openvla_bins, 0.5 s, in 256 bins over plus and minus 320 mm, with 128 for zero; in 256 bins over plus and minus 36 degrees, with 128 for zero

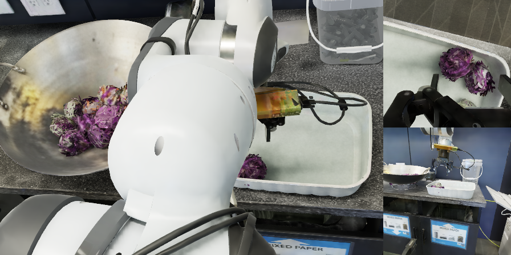R 109 24 885, 11 70 70, -99 10 5, 78. Camera 873, -21 -59 -78

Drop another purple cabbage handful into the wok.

128 128 128 129 128 127 226
